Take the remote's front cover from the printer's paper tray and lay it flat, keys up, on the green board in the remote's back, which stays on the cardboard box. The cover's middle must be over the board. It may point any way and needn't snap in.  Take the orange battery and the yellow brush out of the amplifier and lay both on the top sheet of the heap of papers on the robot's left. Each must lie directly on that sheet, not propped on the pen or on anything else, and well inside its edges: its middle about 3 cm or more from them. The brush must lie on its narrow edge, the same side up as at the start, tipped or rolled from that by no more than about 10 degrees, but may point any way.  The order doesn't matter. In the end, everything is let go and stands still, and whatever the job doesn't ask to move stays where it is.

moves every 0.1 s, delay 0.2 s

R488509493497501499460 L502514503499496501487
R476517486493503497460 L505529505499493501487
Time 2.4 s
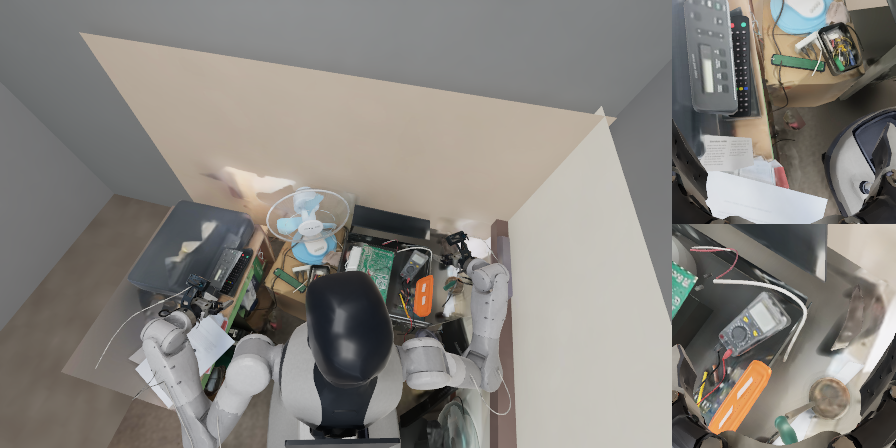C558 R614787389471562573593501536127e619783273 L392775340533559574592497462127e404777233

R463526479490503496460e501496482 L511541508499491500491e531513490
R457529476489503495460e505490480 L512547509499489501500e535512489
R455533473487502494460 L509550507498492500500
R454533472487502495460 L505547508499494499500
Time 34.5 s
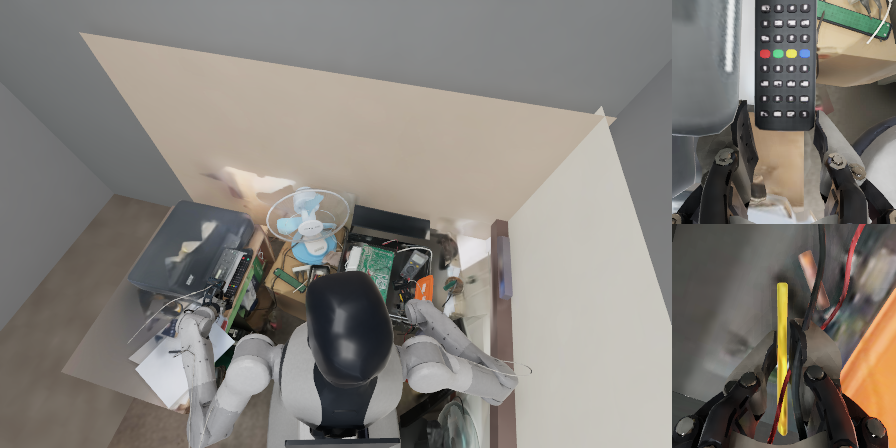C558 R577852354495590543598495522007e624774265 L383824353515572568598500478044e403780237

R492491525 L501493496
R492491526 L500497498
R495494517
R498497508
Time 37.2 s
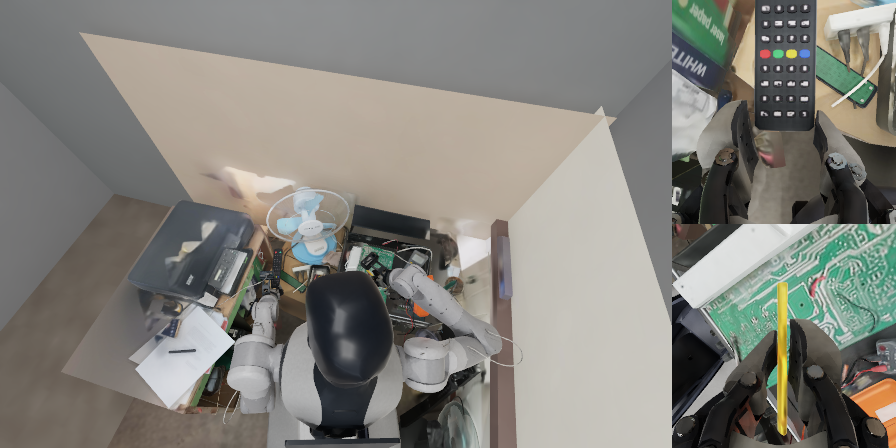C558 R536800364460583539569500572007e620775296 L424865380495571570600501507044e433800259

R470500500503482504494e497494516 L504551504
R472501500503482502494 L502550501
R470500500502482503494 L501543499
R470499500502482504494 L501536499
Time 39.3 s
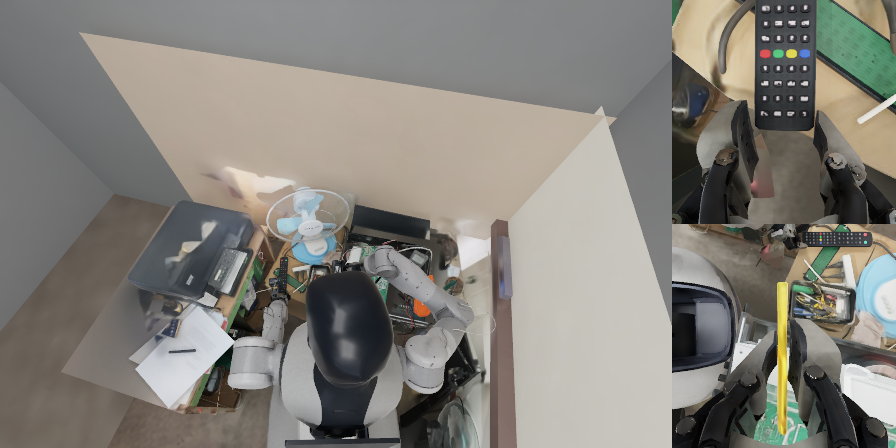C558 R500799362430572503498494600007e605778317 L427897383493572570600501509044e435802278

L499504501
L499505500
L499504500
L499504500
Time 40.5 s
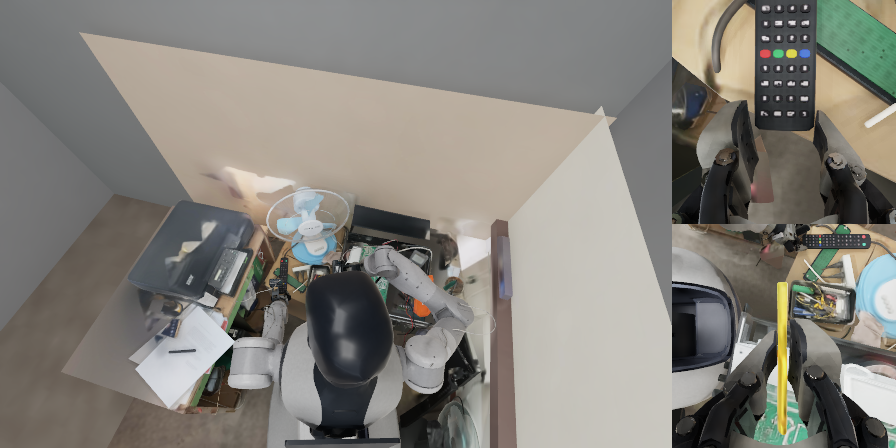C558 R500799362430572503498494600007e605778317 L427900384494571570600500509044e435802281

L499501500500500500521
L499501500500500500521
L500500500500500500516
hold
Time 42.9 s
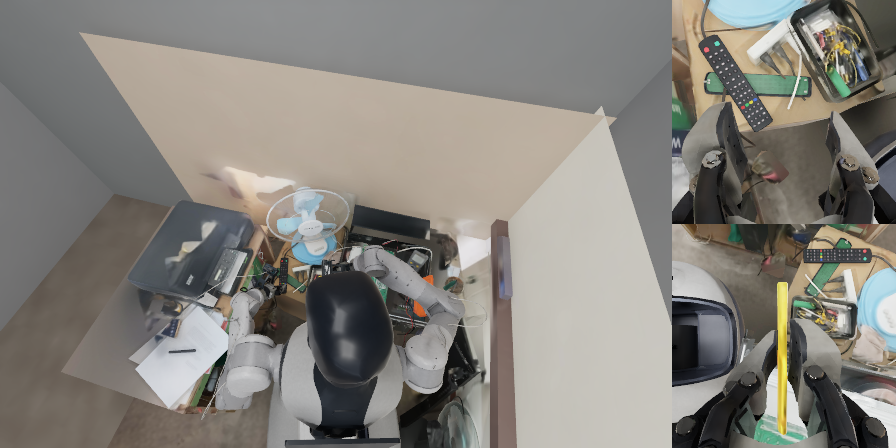C558 R489799362430571502498496600007e597779323 L434845378544564563585493448063e411795260

R473500500 L510461493503518499500e459476512
R484501500e490495509 L513465489502519499500
R495501500e499493505 L514467488503519499500
R501501501 L515468488503519498500e469473516
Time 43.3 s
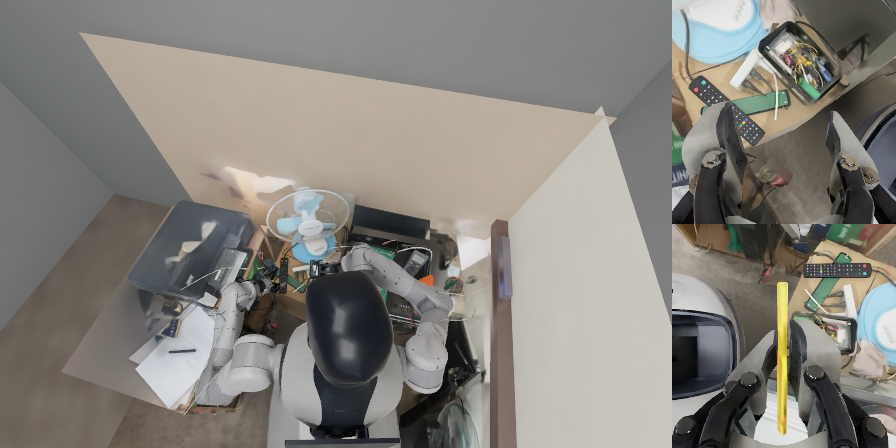C558 R478799362430571502498496600007e589780327 L439829375561560552568494427063e398787264

R500500500 L515467489503519498500e467468519
L515469487503519499500
L516469487503518499500
L516468488503518498500e465445529
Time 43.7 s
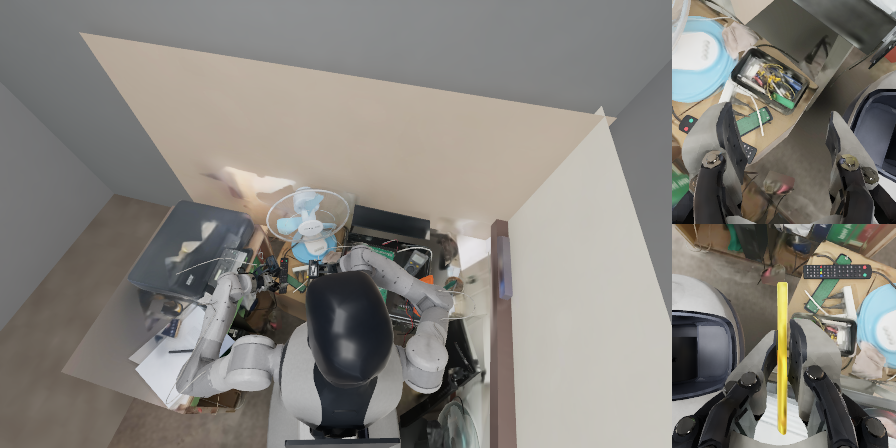C558 R478799363430571502498495600007e589778329 L445815369575556536546495411063e386776270

L515468488503519499500e463428536
L512472486502519500500
Re503495502 L513472486502519500500
Re503494502 L522481491501513501500
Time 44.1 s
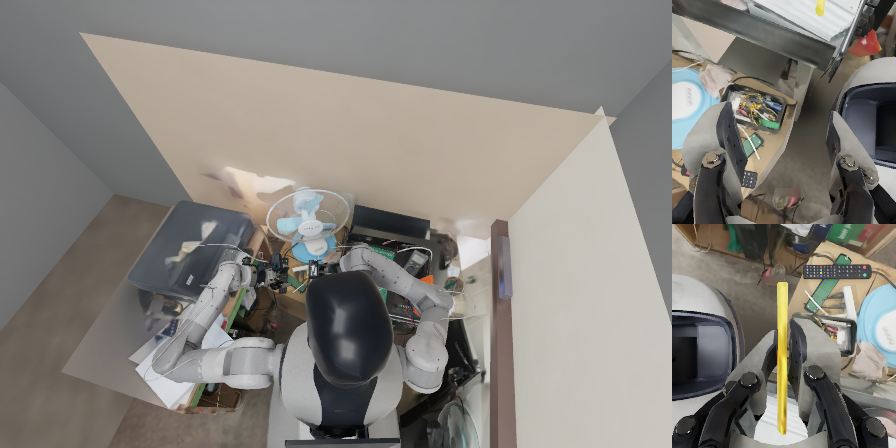C558 R478799363430571502498495600007e589778329 L453801364585551517521498402063e375758281

L533487495501508501500e504489524
L535495498501504500500e506502518
L529504498
L524506499
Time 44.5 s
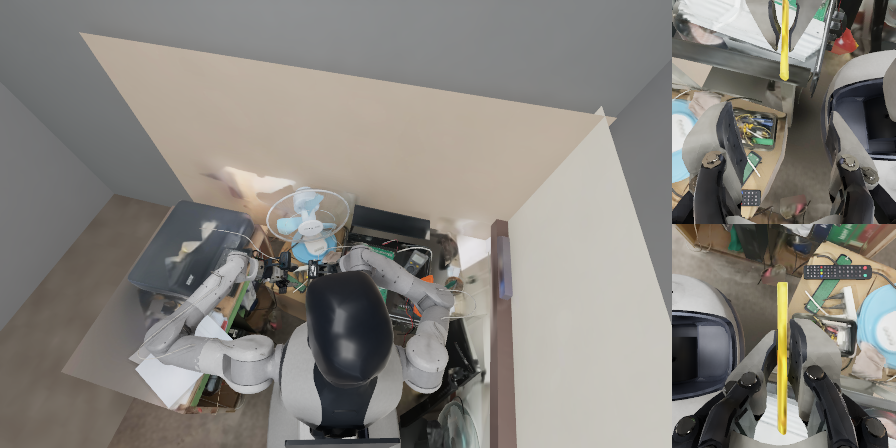C558 R477799362430571502498495600007e590777329 L463795362586551505506500400063e372746291

L523505499
L514503500
L505500500
hold
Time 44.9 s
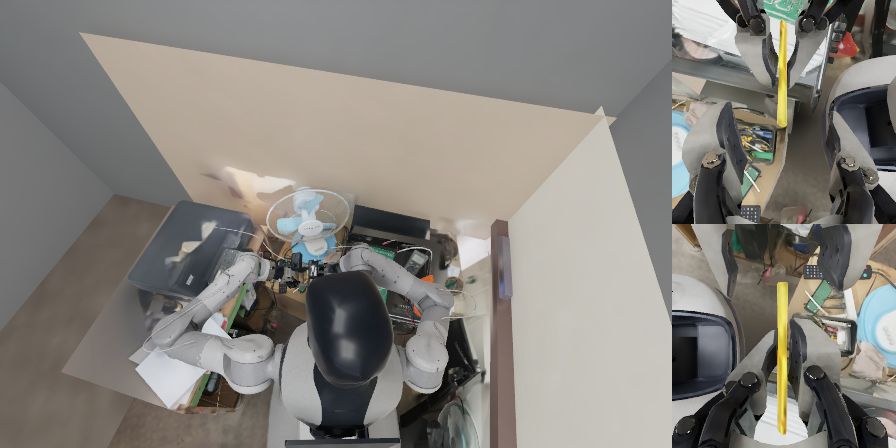C558 R477799362430571502498495600007e590777329 L472797362586551504505500400063e374749295

hold
L500499503500500499460
L501498505500500499460
L501498504500500499460
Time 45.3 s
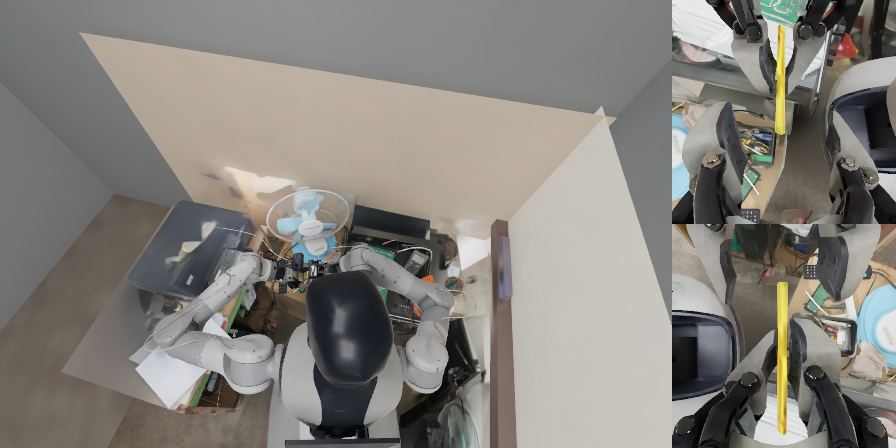C558 R477799363430571502498495600007e590777329 L473797362586551504505500400057e375750296

L500498502500500500468
L500499501500500500480
L500499501501500500495
L500500501501500500495
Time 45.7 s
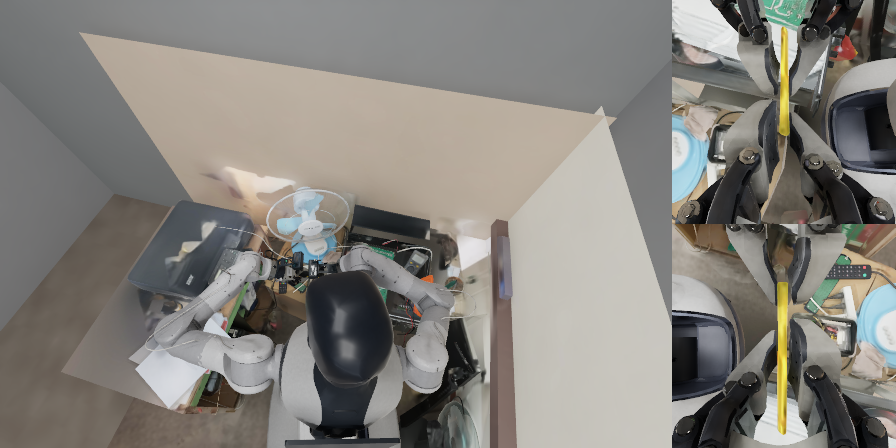C558 R477799363430571502498495600007e590777329 L473797362586550503504499400007e375750297

L500500501500499500495
R500500499500500500520 L500499501500499500504
R500500499500500500520
R500500499500500500516
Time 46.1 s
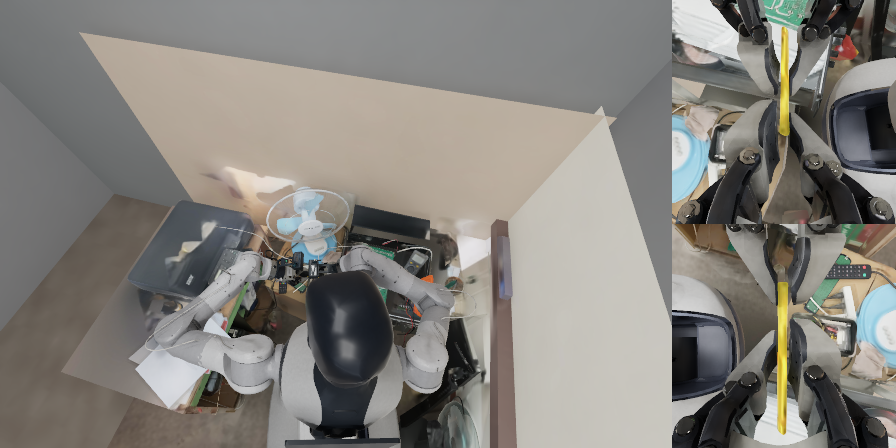C558 R477799363430571502498495600008e590777329 L473797362586550504505500400006e375750297

hold
hold
hold
hold
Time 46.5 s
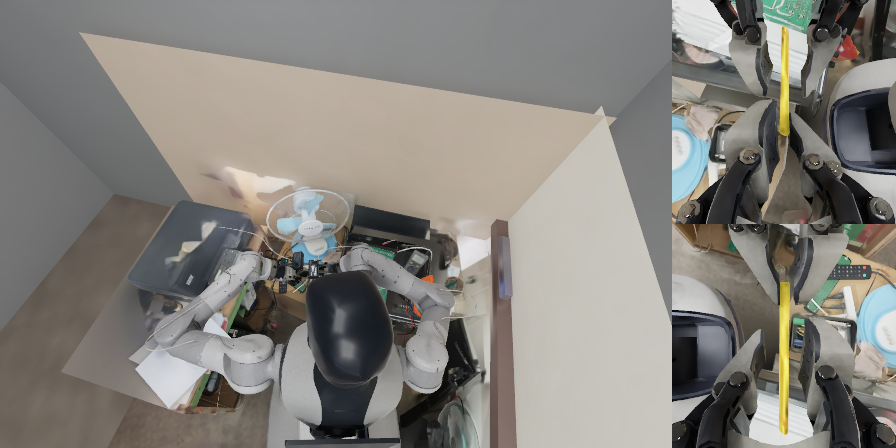C558 R477799362430571502498495600025e591776329 L473797363586550504505500400006e375750297

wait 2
R510490500
R521481499
R532480502500507499500 L484499500
R537487503500513498500 L468497500
R538495501500516497500 L454498500
R537501500499517497500 L451498499500498500500
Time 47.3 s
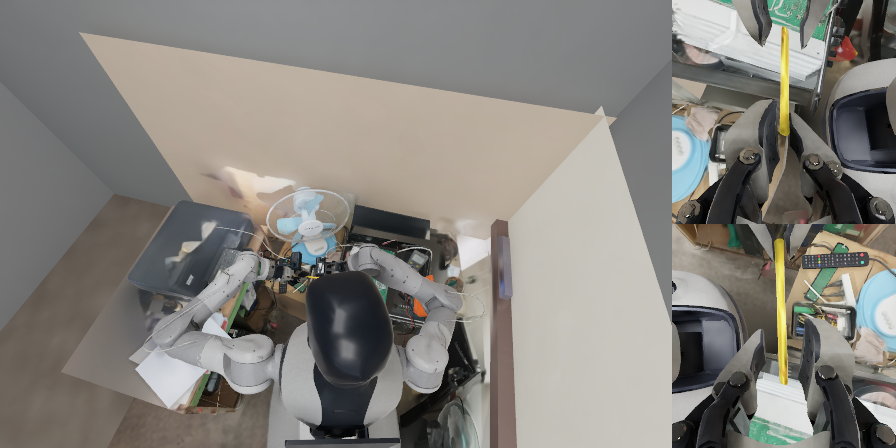C558 R487794363431572506505497600025e597774326 L470796362587550504504500400006e374748295

R536504500499518496500 L448501493500494500500
R536504500499518496500 L447504486499491501500
R535504499499517497500e525488479 L449507476499487501500
R536504500499518497500e524486479 L450510470499484500500
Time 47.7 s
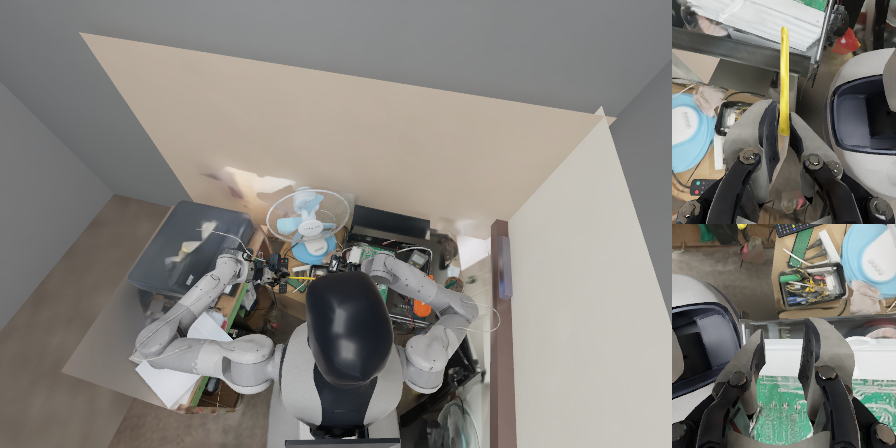C558 R502795364439576521530498595025e608772319 L450794360587549509510501400006e370736285

R537504500499518496500 L450513465498483500500
R536503500500517496500 L451514464498483500500
R536504501499518496500 L452513463498482500500
R536504500499518496500 L451513463498482499500
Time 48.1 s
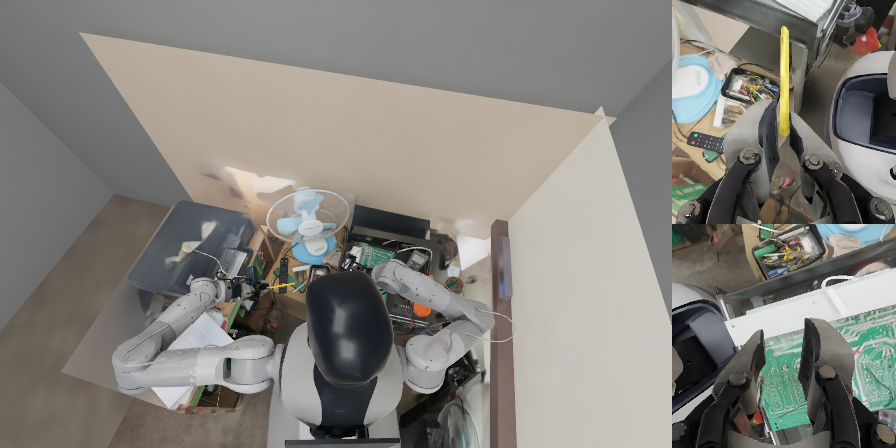C558 R517797364450579535554497584025e617767310 L431796349583547529532502405006e370718271

R536505500499518497500 L451512464498482499500e511469495
R537507500499518497500 L450513464498482500500e509476500
R538512501499518497500 L450514463498483500500
R538516500498518497500 L452513463498483499500
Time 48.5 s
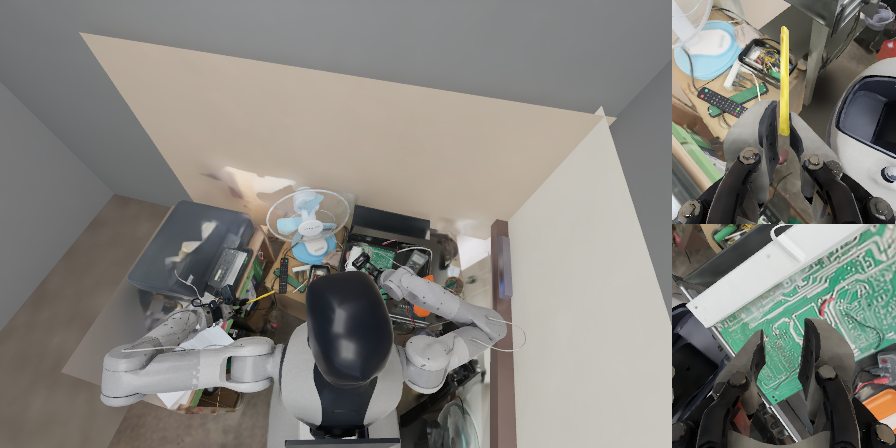C558 R532799365465582545574495567025e623764303 L412800336574545550555502416006e374704266

R540523499497518498500 L455514462498485500500
R540528499497518499500 L457515460498487500500
R542534499497518499500 L461515459499489500500
R542538499497518499500 L465516459499491500500
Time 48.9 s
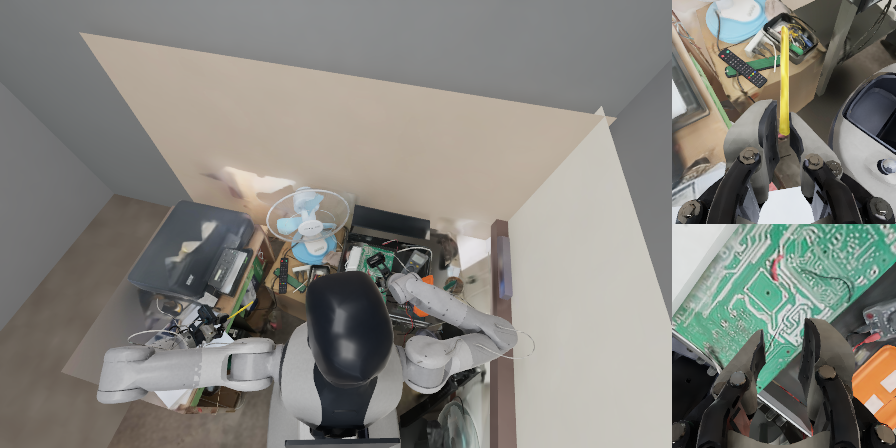C558 R548806366480584550589494546025e627760295 L395803322562544565572501430006e375702266

R540541497497516498500 L469517458498493500500
R537541495497514498500 L471517458498495500500
R531541494497509498500 L472517458498495500500
R527540494498506497500 L472517458498495500500
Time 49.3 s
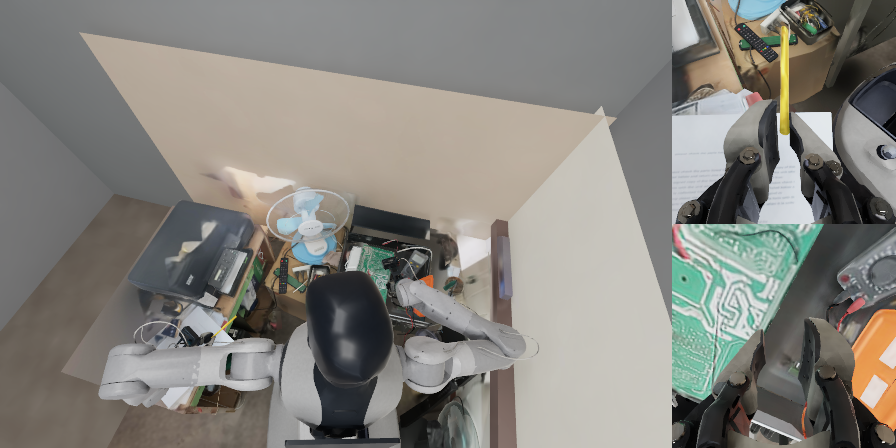C558 R564820366493585552597494523025e630757287 L382808307554543572580500439006e373707267

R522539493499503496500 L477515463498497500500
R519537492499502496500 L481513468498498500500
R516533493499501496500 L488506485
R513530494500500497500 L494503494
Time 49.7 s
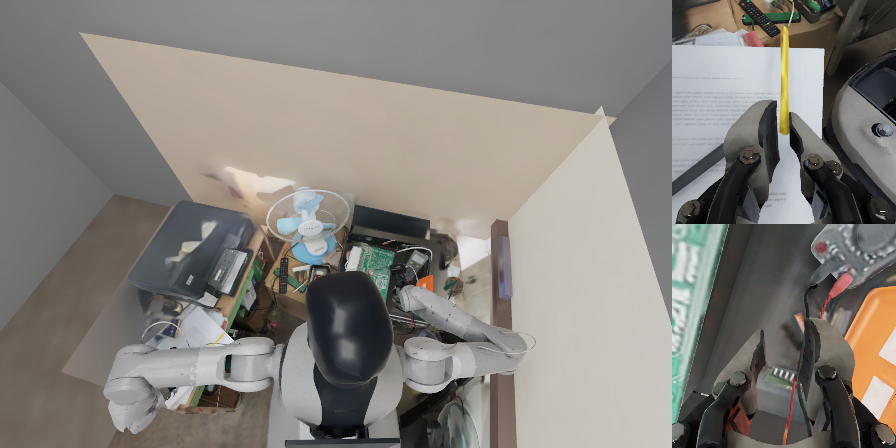C558 R573835365501586551598490516025e630757284 L373814292551544574583499444006e371716266

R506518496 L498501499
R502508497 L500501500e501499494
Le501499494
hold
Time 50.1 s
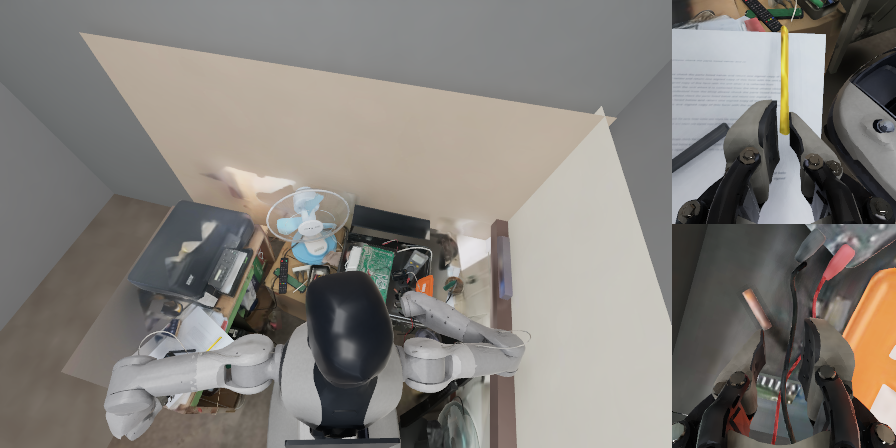C558 R578844363504586551598487515025e630759284 L371815289550544575583499445006e371718261

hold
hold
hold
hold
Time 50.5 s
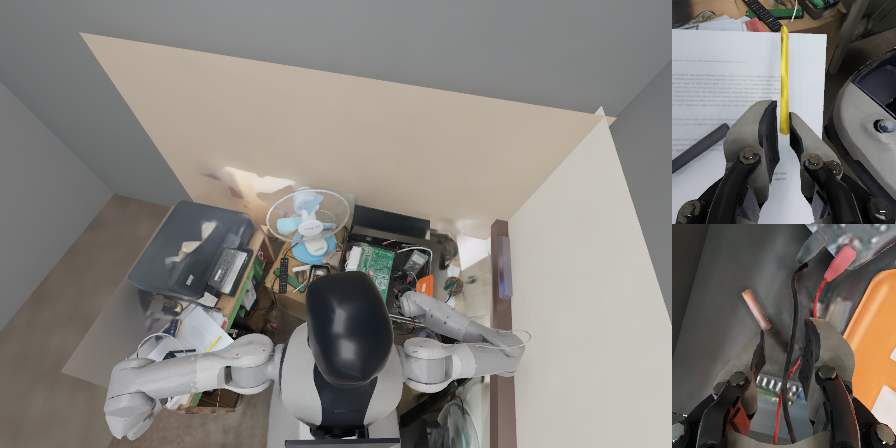C558 R578844363504586551598487516025e630759284 L371815289550544575584499445006e371718259

hold
R499500501499496501500
R497499501499491502500
R500498502499490502500
R500497504500490503500
R500497504500490503500
R500498503499490503500
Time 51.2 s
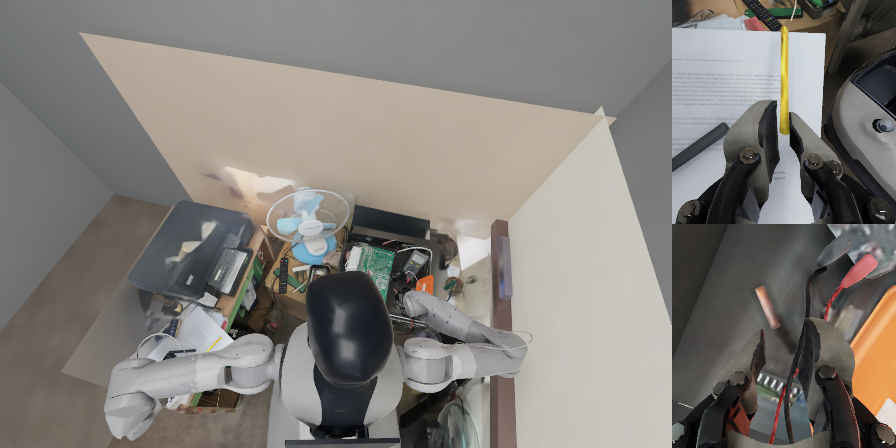C558 R576844363494587549595490529025e631757283 L371815289550544575583499445006e371718259

R500498503499489503500
R500497504500489502500
R500497504500490502500
R499497504499490503500
